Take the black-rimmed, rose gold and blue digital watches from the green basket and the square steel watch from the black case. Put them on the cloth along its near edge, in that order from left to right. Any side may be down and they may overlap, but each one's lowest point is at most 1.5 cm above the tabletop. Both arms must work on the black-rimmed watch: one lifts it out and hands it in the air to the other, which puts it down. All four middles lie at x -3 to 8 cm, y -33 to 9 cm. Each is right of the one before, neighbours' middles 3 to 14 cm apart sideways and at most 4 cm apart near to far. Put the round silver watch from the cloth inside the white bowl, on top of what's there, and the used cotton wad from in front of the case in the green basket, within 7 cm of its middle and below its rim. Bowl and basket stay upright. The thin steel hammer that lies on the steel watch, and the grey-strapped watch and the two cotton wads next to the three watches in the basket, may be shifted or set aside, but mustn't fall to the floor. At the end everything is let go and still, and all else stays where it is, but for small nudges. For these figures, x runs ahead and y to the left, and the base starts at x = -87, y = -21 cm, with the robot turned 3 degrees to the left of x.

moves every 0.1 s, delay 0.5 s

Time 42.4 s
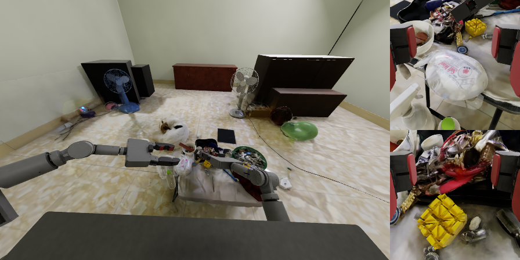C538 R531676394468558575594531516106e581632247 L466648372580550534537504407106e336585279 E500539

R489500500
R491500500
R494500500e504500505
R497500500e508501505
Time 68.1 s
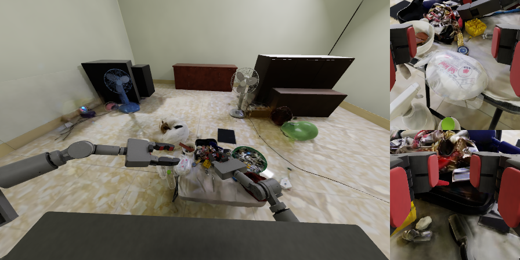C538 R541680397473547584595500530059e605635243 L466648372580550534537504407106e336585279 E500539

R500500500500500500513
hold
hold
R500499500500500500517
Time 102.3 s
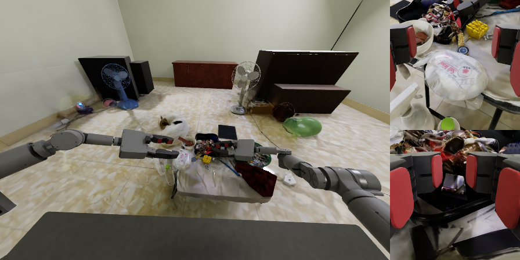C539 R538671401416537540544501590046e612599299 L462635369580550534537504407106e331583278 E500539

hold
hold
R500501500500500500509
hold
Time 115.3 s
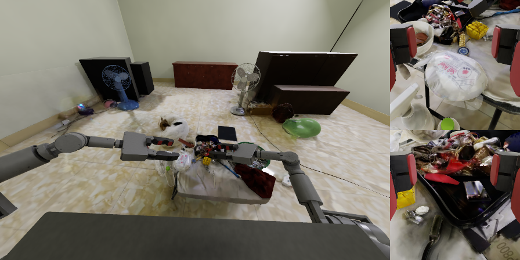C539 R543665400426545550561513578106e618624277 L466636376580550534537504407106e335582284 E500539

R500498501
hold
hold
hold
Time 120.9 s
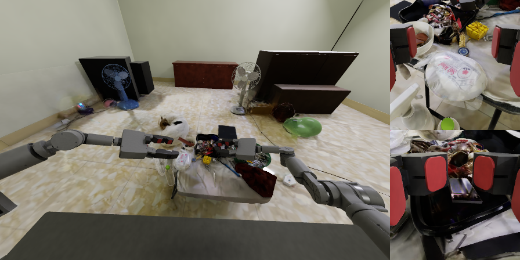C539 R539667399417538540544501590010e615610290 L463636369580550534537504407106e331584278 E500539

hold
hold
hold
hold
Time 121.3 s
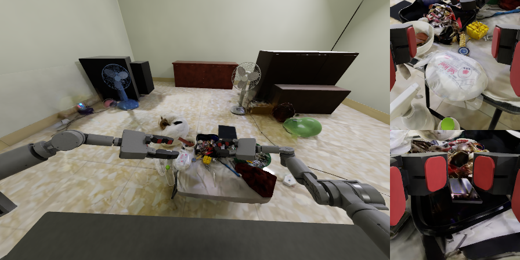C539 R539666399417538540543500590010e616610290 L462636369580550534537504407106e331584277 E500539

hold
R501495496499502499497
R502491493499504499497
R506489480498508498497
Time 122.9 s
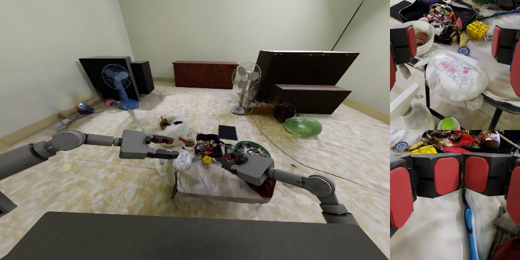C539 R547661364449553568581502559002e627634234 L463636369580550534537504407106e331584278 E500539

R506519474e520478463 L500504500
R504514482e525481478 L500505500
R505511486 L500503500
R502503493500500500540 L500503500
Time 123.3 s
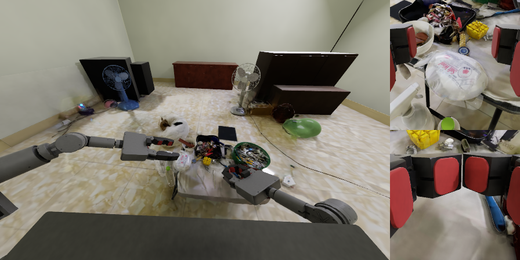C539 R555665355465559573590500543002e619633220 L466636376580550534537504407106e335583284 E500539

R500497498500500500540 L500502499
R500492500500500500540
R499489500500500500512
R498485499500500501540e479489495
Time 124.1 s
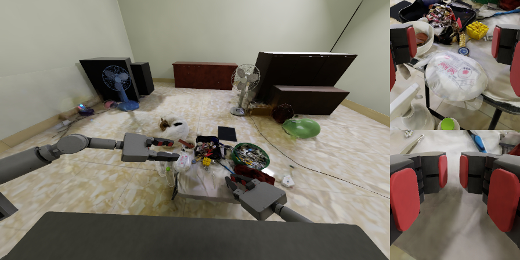C538 R560670342466559573591500542048e619624198 L467636373580550534537504407106e336581281 E500539

Re505500502 L500505500
L500504500
L500502500
hold
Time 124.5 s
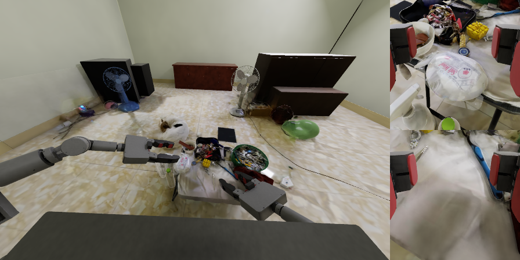C538 R560669340465559573590500543106e616625195 L468639370579550535538504408106e338583276 E500539

hold
hold
R499495504
R498490507
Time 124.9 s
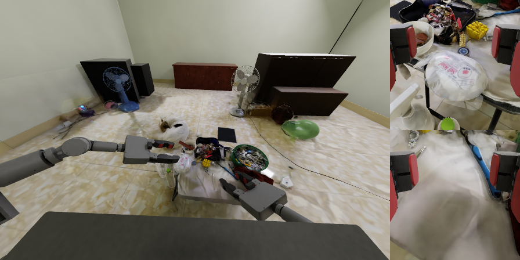C538 R561670340466559573590500543106e616624195 L468640369579550535538504408106e338583276 E500539

R495483517499501501500e466507520
R494478526499502501500e460503529
R493485526499511504500
R496488527498519508500
R494494528497521510500 L500503500
R496496530498522509500 L500503500
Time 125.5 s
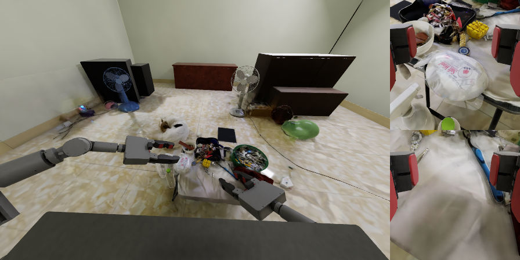C538 R559669341465560572590500543106e612626197 L468641369579550535538504408106e339583276 E500539

R497495531498522509500 L500503500
R496495531497521509500
R496495528498519508500e464487522
R496495523499517507500e492503525
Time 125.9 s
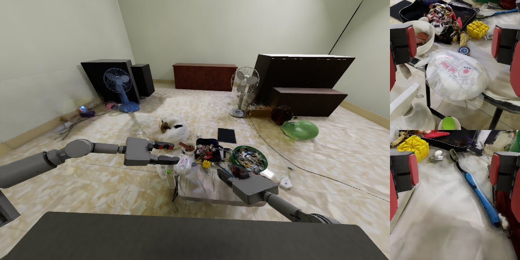C539 R556668354476559577597508524106e585630205 L466646371580550534537504407106e336587279 E500539

R500496516499511503500
R501497511499506501500
R500499505500503501500e503503508
Re505503503
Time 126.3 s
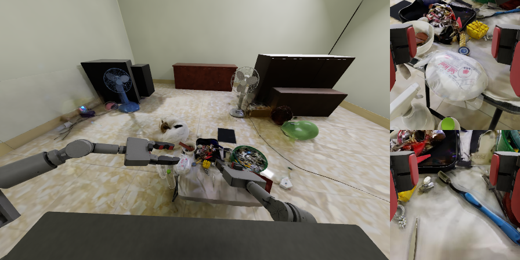C539 R555667367493559580597522492106e560623212 L466646371580550534537504407106e336587279 E500539

hold
hold
hold
R502506502500499499500
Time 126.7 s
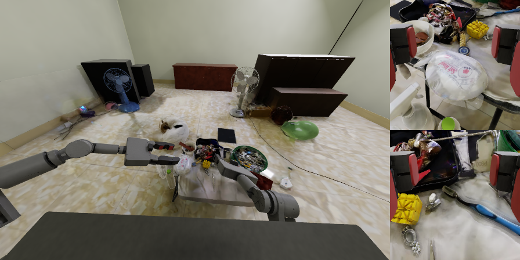C539 R554665373501560580594527478106e557623219 L466647371580550534537504407106e336587279 E500539

R503512504
R505518505499498498500e525515509
R506523506499497497500e532518512
R505520505500498498500
R502514502
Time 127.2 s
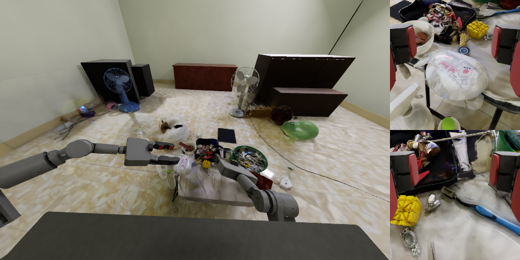C539 R554666373501560580594527478106e559625220 L466647371580550534537504407106e336587279 E500539

R501511501
R501510500e520508505
R501506499e518508506
hold
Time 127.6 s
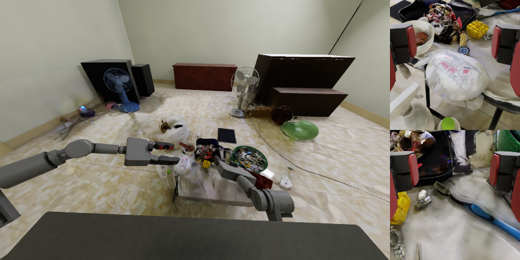C539 R556674375501561580595524481106e567630222 L466647371580550534537504407106e336587279 E500539

R499501500500502500500
R498501501
R495501502500505500500e495499507
R493500504501508500500e490497509
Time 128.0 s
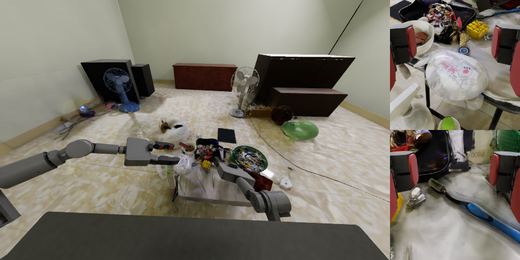C539 R556677376500559581595524482106e572632222 L466647371580550534537504407106e336587279 E500539

R491500505501511500500
R489500506501512500500
R488500506502513501500e474488517
R488499506502514500500e484492527
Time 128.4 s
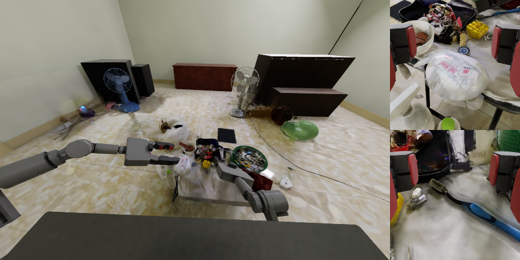C539 R556678377503559581595523480105e571631223 L466647371580550534537504407106e336587279 E500539

R489497507502514499500
R490497508503514500500
R492498506502512500500
R494495507502509500500
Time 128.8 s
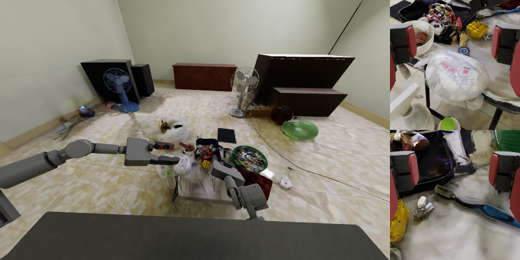C539 R552678380515557580591523466106e563628229 L466647371580550534537504407106e336587279 E500539

R496499504501506500500
R497497504501504501500
R498499501
hold
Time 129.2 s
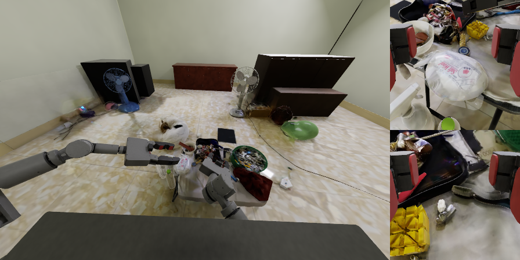C539 R546678382531555578584523450106e559625245 L466647371580550534537504407106e336587279 E500539

R501494499
R501487500
R508486494499499496500
R516486488498498491500e512505505
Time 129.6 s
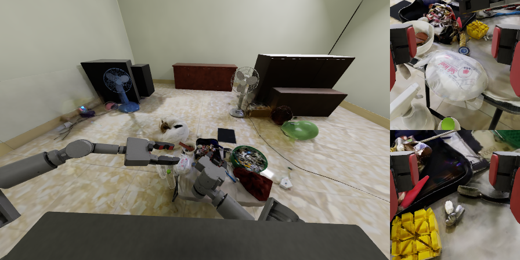C539 R545678384537554575580523444106e561622261 L466647371580550534537504407106e336587279 E500539

R526496481497496487500e519510501
R531504478496495484500
R526506482496496487500
R516504489498498492500
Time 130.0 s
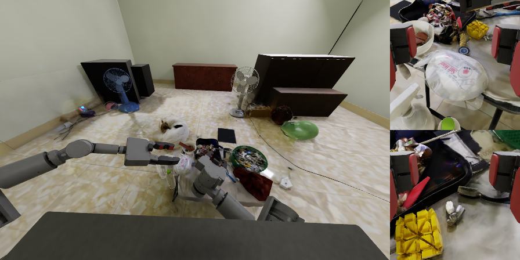C539 R545676382537555575579523443106e562622262 L466647371580550534537504407106e336587279 E500539

R508502495499499497500
R502500499
hold
hold
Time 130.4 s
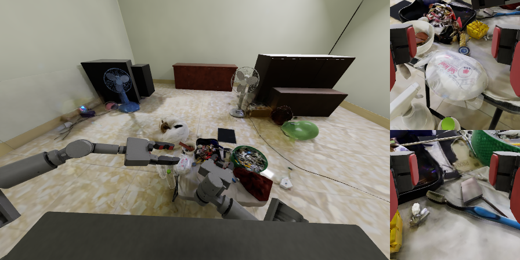C539 R555675375543552574585505447106e568625261 L466647371580550534537504407106e336587279 E500539

hold
R502504500501500499460
R502508500502499499460
R503510500503499498500
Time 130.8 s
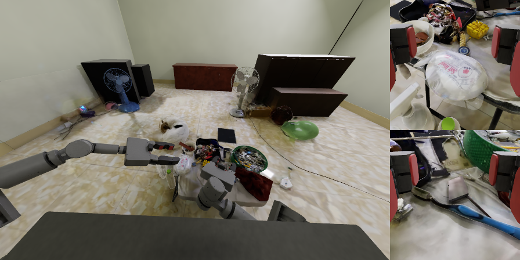C539 R558675373544550574586500449106e570627259 L466647371580550534537504407106e336587279 E500539

R504512500503499498496
R504512502502498498487
R504511504502498498516
R504509505
R503507506
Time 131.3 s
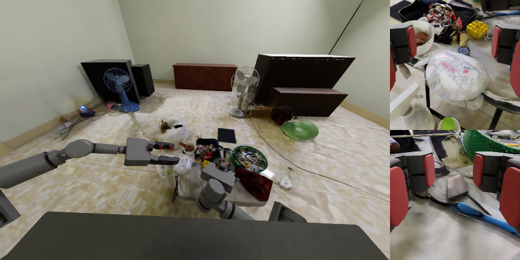C539 R558677373544549575586500449065e571628258 L466647371580550534537504407106e336587279 E500539

R503506506501500500516
R503506504e499501495
R501504502500500500493e498501494
R500503501
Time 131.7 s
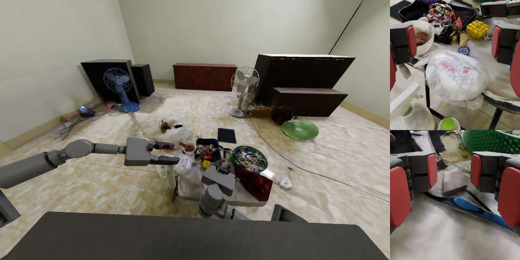C539 R560682374544545578587499451046e573630257 L466647371580550534537504407106e336587279 E500539

R500501500500500500475
R500501500500500500480
R500501500500500500486
R501501501500500500505
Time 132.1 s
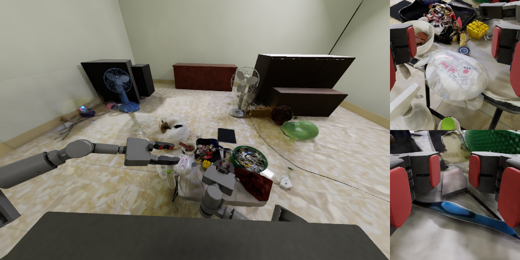C539 R561684376544544579588500452048e573630256 L466647371580550534537504407106e336587279 E500539

hold
R501500501500500500505
R501497501500500500505
R500493500500500500505
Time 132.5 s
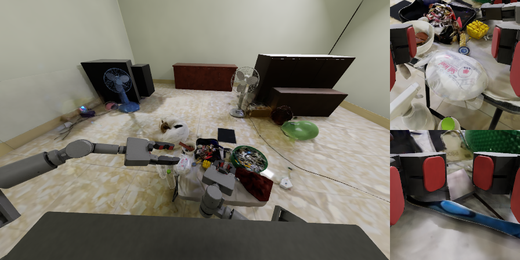C539 R561685376544544579588500452014e573630256 L466647371580550534537504407106e336587279 E500539

R501491499499500500505
R500490499500500500505
R500489499500500500496
R499487499
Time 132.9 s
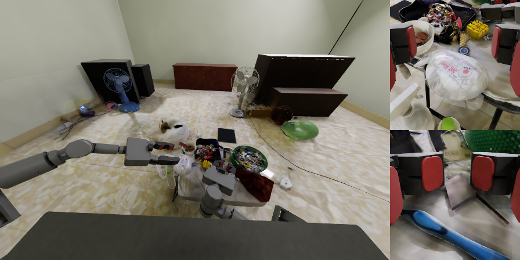C539 R561685376544544579588500452009e573630256 L466647371580550534537504407106e336587279 E500539

R499485498
R499484497
R499490498
R500497499
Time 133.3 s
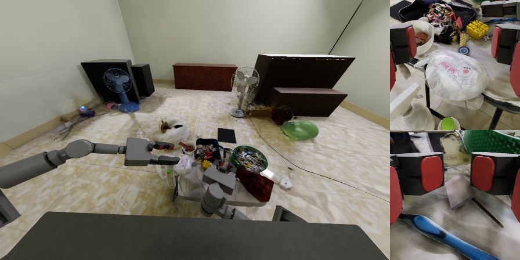C539 R561682376543545578588499452009e573630256 L466647371580550534537504407106e336587279 E500539

hold
hold
R500499498
R499499497500498500497
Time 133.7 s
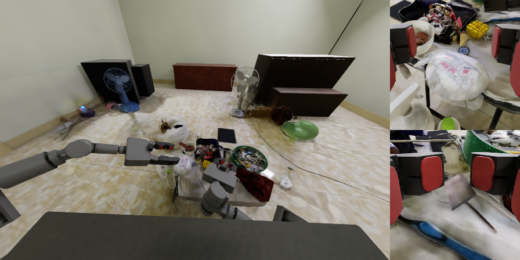C539 R561676375543545578588499452009e573630256 L466647371580550534537504407106e336587279 E500539

R498499493500496500497
R497499488499495500497
R495499483498492500497
R494498480498490500497
R495500475498488500497
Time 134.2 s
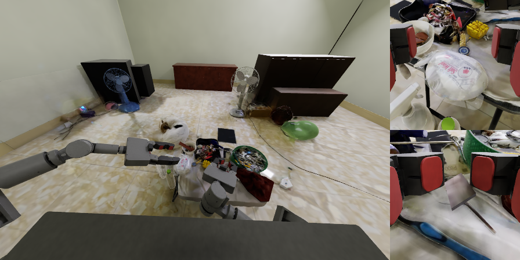C539 R560676375543545578588499452009e574630255 L466647371580550534537504407106e336587279 E500539

R495500473498487500497e534511465
R497502473498486500497e540509461
R499502474498484500497
R503503477497483500497
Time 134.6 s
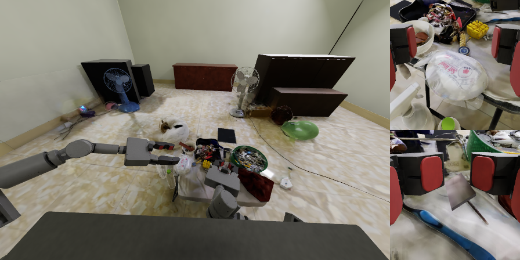C539 R558674370535546582592499461009e582634250 L466647371580550534537504407106e336587279 E500539

R504504479497483500497
R505506482497484500497e557489477
R506506484498485500497e554484477
R505505486498487501497
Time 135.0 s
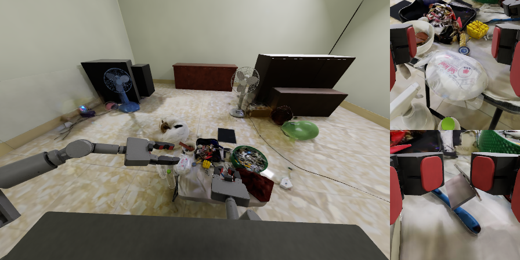C539 R555675358517549586598499481009e597638237 L466647371580550534537504407106e336587279 E500539

R506505490498489500497
R503505489498492500497
R500506488499494501497
R502511488499497501497
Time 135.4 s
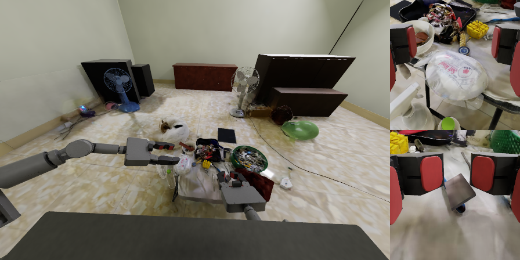C539 R556676350497551586600499505009e620635227 L466647371580550534537504407106e336587279 E500539

R503514488
R502511492e495495480
R502507495e492497481
R500501497500500500540
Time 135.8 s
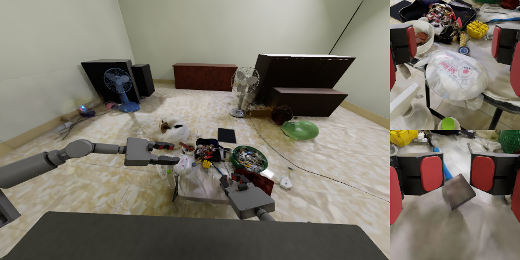C539 R558678346484553583598500519009e630630212 L466647371580550534537504407106e336587279 E500539

R500496499500500500540
R500492500500500500539
R500489500500500500510
R500486500500500500540e477498476
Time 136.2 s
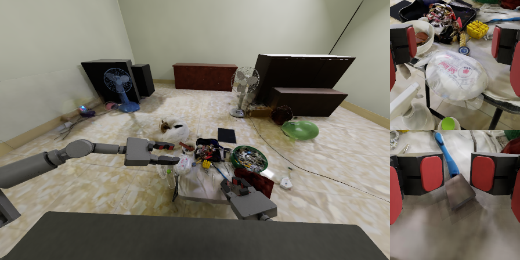C539 R558683341482554582598500521009e632627206 L466647371580550534537504407106e336587279 E500539

R500484500500500500540e452495454
R499492497500500501524
R498499497499500501514
hold
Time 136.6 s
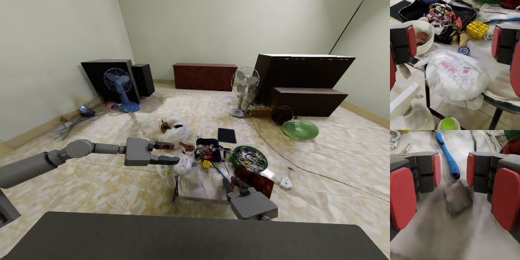C539 R558681341482554582598500521056e630627203 L466647371580550534537504407106e336587279 E500539

hold
hold
hold
hold
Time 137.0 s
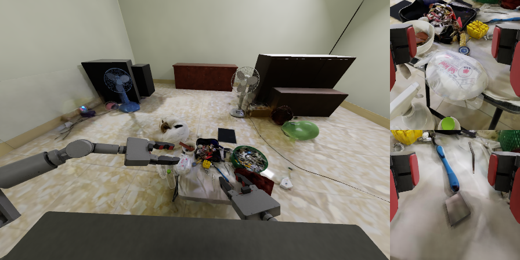C539 R559676341482553583598500521104e619626194 L466647371580550534537504407106e336587279 E500539

hold
R497499505499502502500
R494498511498503504500
R487494525496505508500
R481494535493508511500e446521533
R477491541492509514500e431518540
R476490543492509515500
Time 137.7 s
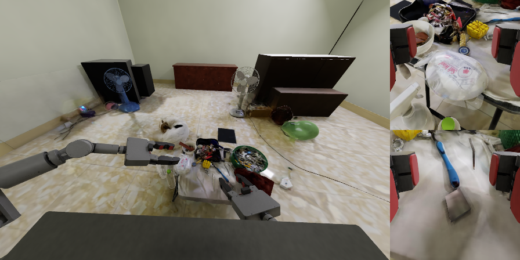C539 R558677341482554582598501521106e617626195 L466647371580550534537504407106e336587279 E500539

R480494535493508512500
R486497526495507509500e463499530
R491504517497503505500e478498515
R496511510
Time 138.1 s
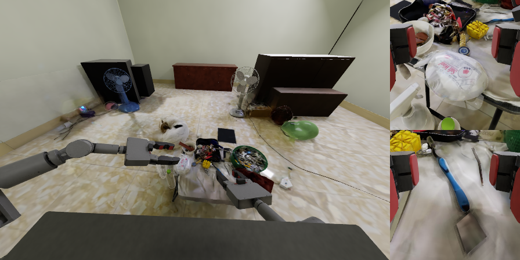C539 R553675353483558580598514511106e603633206 L466647371580550534537504407106e336587279 E500539

R500513506
R501513505
R507508502
R511502500
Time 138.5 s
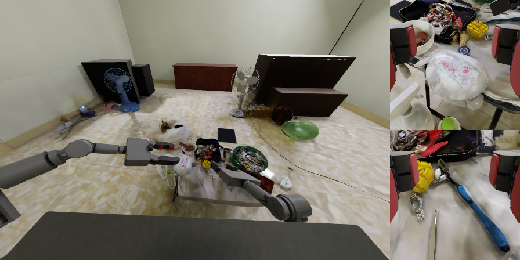C539 R546673366481561577595530499106e585635221 L466647371580550534537504407106e336587279 E500539

R513500500
R515500500
R511494499
R506488498e496499500
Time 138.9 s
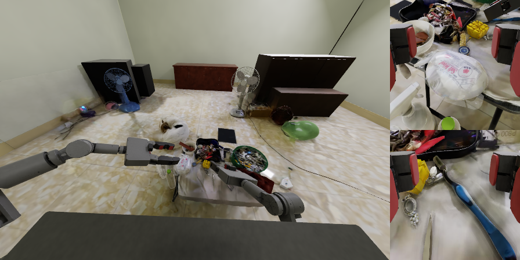C539 R547678369481562576595531499106e585635222 L466647371580550534537504407106e336587279 E500539

R497482494500498500500e489498500
R490478491
R475486483500495500500
R464496478500493500500
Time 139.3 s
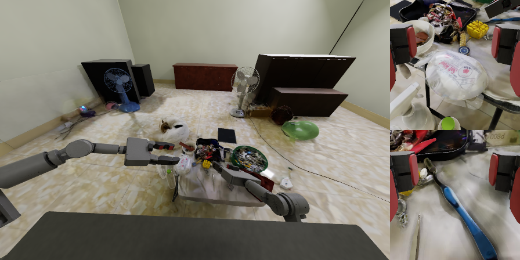C539 R552678369481562576595531499106e588636222 L466647371580550534537504407106e336587279 E500539

R459500476500493500500
R460500477500494500500e484493483
R472505483500496500500e489494485
R484512489500498500500
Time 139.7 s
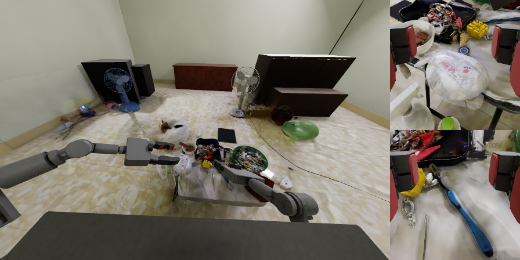C539 R551671367480562576595530501106e585635222 L466647371580550534537504407106e336587279 E500539

R493516494
R499518497
R506510499
R513504499
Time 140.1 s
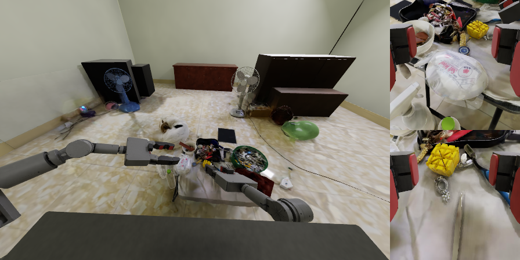C539 R534671358472561574595531510106e582634216 L466647371580550534537504407106e336587279 E500539

R516501500
R516500500
R515500500e504499498
R515500500e503499498
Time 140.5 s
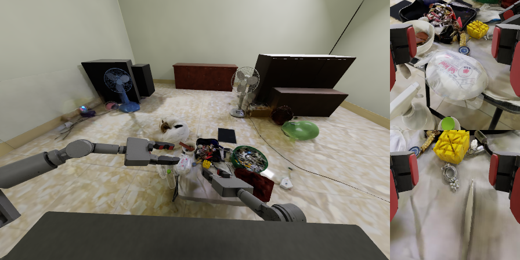C539 R530677355471561573595531512106e583633212 L466647371580550534537504407106e336587279 E500539

R516500500
R516499500
R511494498499499500500
R507489497
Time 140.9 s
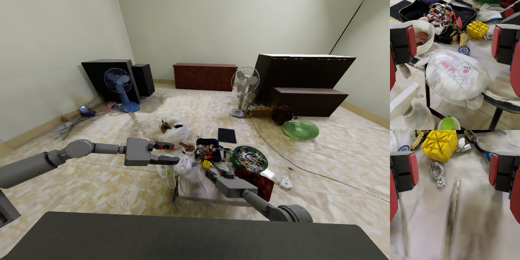C539 R537678355471561573595530512106e588634211 L466647371580550534537504407106e336587279 E500539

R499483498500496500500e494501509
R492477500500494500500e491502517
R481479510498488500500
R474484520496483499500
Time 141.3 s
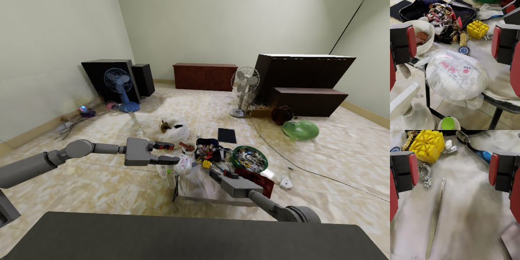C539 R543678355471562573594531511106e591634211 L466647371580550534537504407106e336587279 E500539

R473484525496482498500
R473484524496482498500
R480488517498487499500
R488491511499492500500e495491531
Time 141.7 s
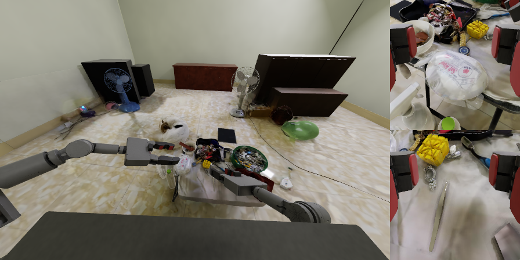C539 R542671354466563570593531518106e591635219 L466647371580550534537504407106e336587279 E500539

R495496505499496500500e494495514
R499497502
hold
hold
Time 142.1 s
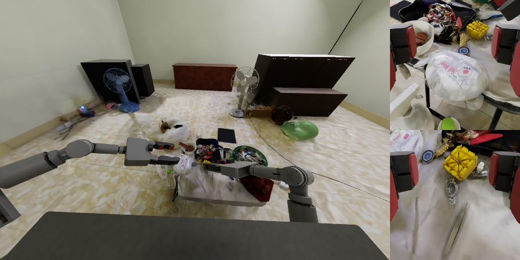C539 R531665364451567556587530539106e593635248 L466647371580550534537504407106e336587279 E500539

hold
R501502499501503500500
R502503498501505500500
R504508495502510501500
